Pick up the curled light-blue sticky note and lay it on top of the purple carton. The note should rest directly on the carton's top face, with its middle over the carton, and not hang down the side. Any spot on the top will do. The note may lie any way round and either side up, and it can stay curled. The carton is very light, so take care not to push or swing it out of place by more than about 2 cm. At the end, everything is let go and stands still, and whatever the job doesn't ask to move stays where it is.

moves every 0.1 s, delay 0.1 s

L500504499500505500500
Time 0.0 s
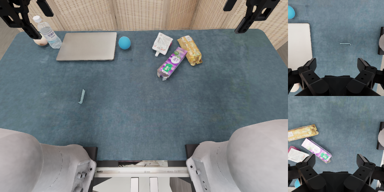C563 R556555332500600499503499400085e560471213 L434557330499600499501499400085e435470212

L499508497500510500500
L498518494500514500493
L498524492500517500493
L498528491501518499491
L498527492501518499495
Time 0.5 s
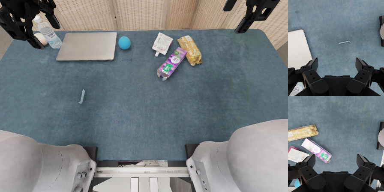C563 R556555332500600499503499400085e560471213 L434564327499600499477498403077e433471212

L497526492501518500492
L498526493500518500495
L499527493500518500493
L497528494500518499500
L498528494500519499492
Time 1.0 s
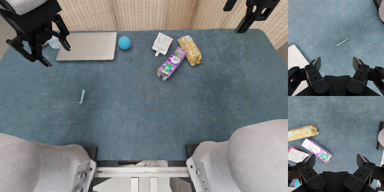C563 R556555332500600499503499400085e560471213 L433578323499600499446499416065e429471213

L498528494500519499495
L498527494501518500492
L498527494501518500500
L498528494500518500493
L499528495500518500500
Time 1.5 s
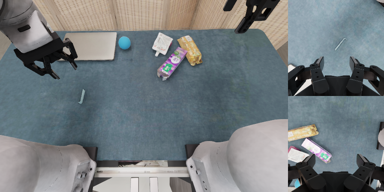C563 R556555332500600499503499400085e560471213 L432592319500600500420499440054e425469218

L499528497500518500491
L499528496500518499495
L498528496500518499492e438507528
L498527496501518499500e443509527
L499518497501513500500e464507518
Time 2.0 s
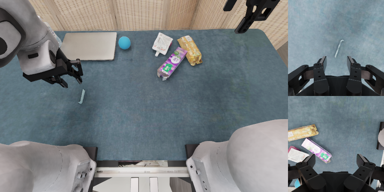C563 R556555332500600499503499400085e560471213 L431606317500600499405500468042e416466231

L499520497501511500496e487500525
L499518499501511500500
L498518499500510500500
L499512500500507500500e511495522
L499508501500506500500
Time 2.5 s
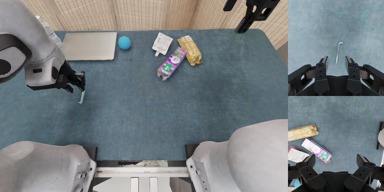C563 R556555332500600499503499400085e560471213 L431614315500600500401500487036e409467242

L499507500500505500500
L499508500500505500500
L500508501500505500500
L500508500500505500500
L499508500500505500500
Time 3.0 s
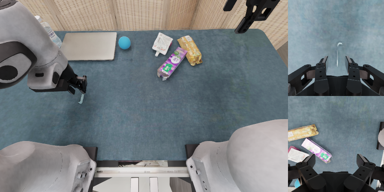C563 R556555332500600499503499400085e560471213 L431618315500600500400500497036e413465250

L499506500
L500503500
Le496501499
Le495501498
hold
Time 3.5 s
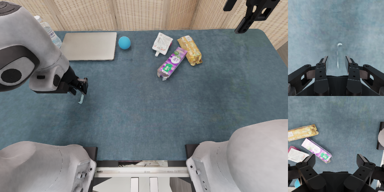C563 R556555332500600499503499400085e560471213 L431620315500600500400500500036e416465255

hold
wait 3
L499507500500500500492
L499514500500501500492
L500517501500501500491
L502512501
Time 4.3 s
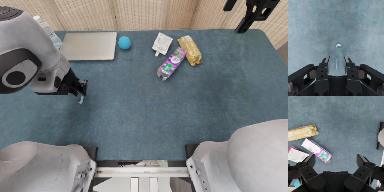C563 R556555332500600499503499400085e560471213 L430623315500600500400500501027e419465260

L501507501
L499506499
L498506500
L500505500500500500476
L500504501501500500476
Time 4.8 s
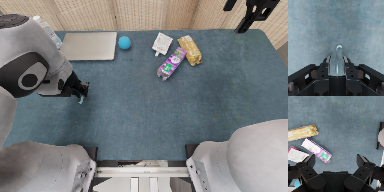C563 R556555332500600499503499400085e560471213 L430627315500600499400500501022e426466268

L500503501501500500479e488503506
L501503499500500499489
L500497499
L500495500500500500500
L499492498
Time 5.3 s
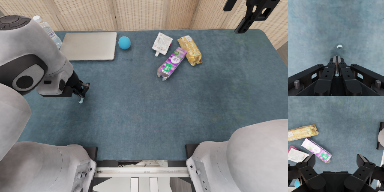C563 R556555332500600499503499400085e560471213 L430627316500600500400500501001e422467268

L504481498499503500499e442503453
L508468502499506499499e409511427
L510454513501509499499e403517411
L506442525505511503499e420521406
L499450523506508506499e449517424
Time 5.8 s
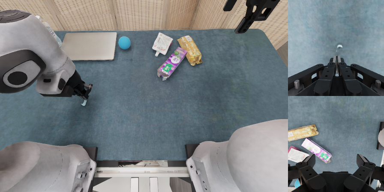C563 R556555332500600499503499400085e560471213 L437623313505600495400506508001e408468258

L494466517506504506499e474512450
L495490503502501502499
L504507494
L502501501
L499499503
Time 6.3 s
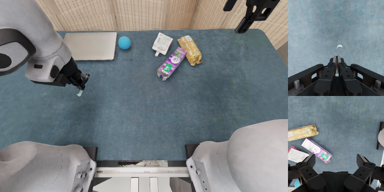C563 R556555332500600499503499400085e560471213 L436612317500600500401500514001e397472241

hold
hold
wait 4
L509498503500501500499
L518497507500503500499
L529496512500503501499
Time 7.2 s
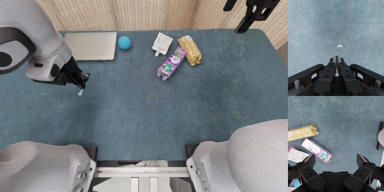C563 R556555332500600499503499400085e560471213 L438612318501600500401501515001e397472243

L532496514500503501499
L534497514500503501499
L520498509
L519498509500502501499
L525497511500503500499
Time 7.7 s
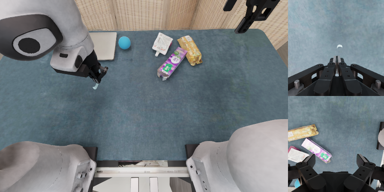C563 R556555332500600499503499400085e560471213 L452610324500600499402500520001e403469255

L535497514500503500499
L523499511e516497519
L520499510501502500499e515498515
L523499510500503499499
L534497514500504500499
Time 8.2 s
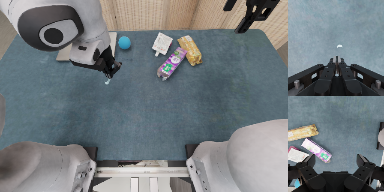C563 R556555332500600499503499400085e560471213 L466609329501600499403501525001e411468263

L524499510
L522499510501502501499
L523500511500502500499
L534498515500503500499
L525498511
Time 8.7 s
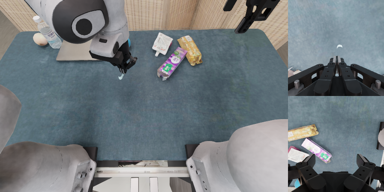C563 R556555332500600499503499400085e560471213 L480608334501600499405501530001e423467270

L519500509500502500499
L507502506
L519499510501502500499
L515499507
L523499510500502501499
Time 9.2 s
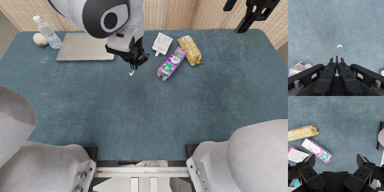C563 R556555332500600499503499400085e560471213 L490607338501600500406501534001e434467273

L515500508
L522501511500502500499
L526500513501503501499
L536499514501503501499
L523499511
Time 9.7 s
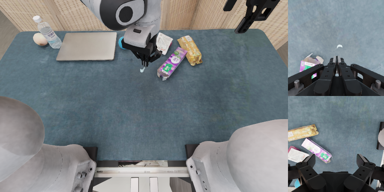C563 R556555332500600499503499400085e560471213 L503608343500600499408501538001e433472284

L519501513501502500499e489517528
L525503512501503500499e488523534
L536503515500503499499
L523500512
L520501510501502501499
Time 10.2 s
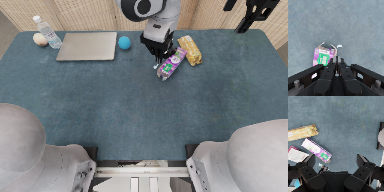C563 R556555332500600499503499400085e560471213 L516609348501600498410502543001e430482300

L521504510e497524525
L525508511501502500499e495532533
L520506511
L513502509501501500499
L509497505e497513510
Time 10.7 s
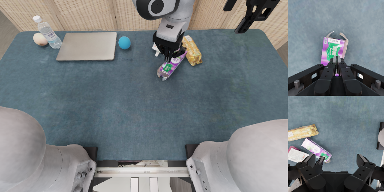C563 R556555332500600499503499400085e560471213 L526612352501600498411501545001e431493310

L507502503501501501499e491519515
L503506505
L503507505500501499499
L507502504e495515509
L507502504e493519512
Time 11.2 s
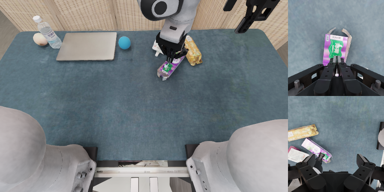C563 R556555332500600499503499400085e560471213 L528615353500600498412501547001e430499315

L505505505501500500499
L503504504
L504498502e496508504
L502498503e495508504
L500498504
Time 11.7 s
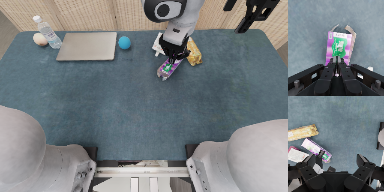C563 R556555332500600499503499400085e560471213 L531617353499600499412500548001e429505318

L499498504
L501497502
L501497501
L500498501
hold
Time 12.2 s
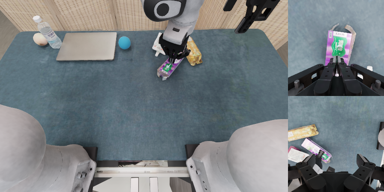C563 R556555332500600499503499400085e560471213 L531617354500600499412500548001e427507319

hold
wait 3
L500500500500501500530
L500500500500501500530
L500500500500500500533e492512505
L500499500500500500524e490515507
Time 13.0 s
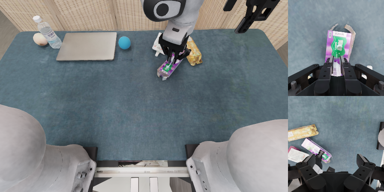C563 R556555332500600499503499400085e560471213 L531616354500600500412500548018e427507319

L500493501499500500533
L500487502500500500524
L501469500500500500532
L500458498500500500523e487494495
L497452499500500500527e484494495
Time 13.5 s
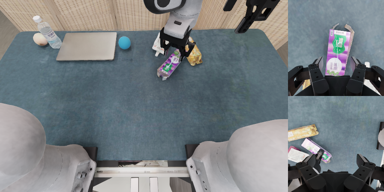C563 R556555332500600499503499400085e560471213 L531609354500600500412501548062e424507319

L497452500500500500519
L499473499499501501510
L499491499
L500503499
L500502501
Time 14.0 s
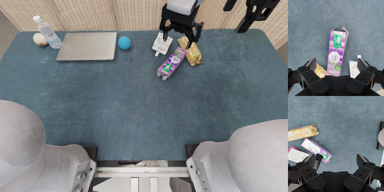C563 R556555332500600499503499400085e560471213 L531593354499600500413500549085e421503316

L500498502
L500498501
hold
hold
hold
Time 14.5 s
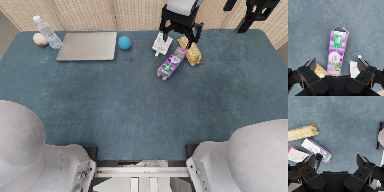C563 R556555332500600499503499400085e560471213 L531594354500600499413500549085e420504317

hold
hold
hold
hold
hold
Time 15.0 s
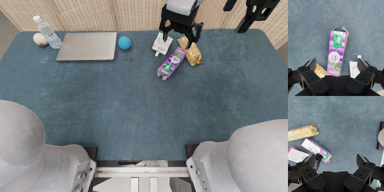C563 R556555332500600499503499400085e560471213 L530594354500600499413500549085e420504317

hold
hold
hold
hold
hold
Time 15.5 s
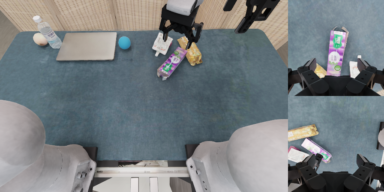C563 R556555332500600499503499400085e560471213 L530594354500600499413500549085e420504317

hold
hold
hold
hold
hold
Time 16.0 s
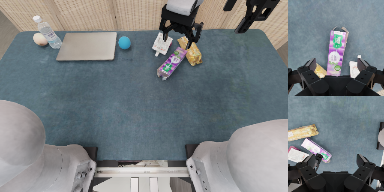C563 R556555332500600499503499400085e560471213 L530594354500600499413500549085e420504317

done
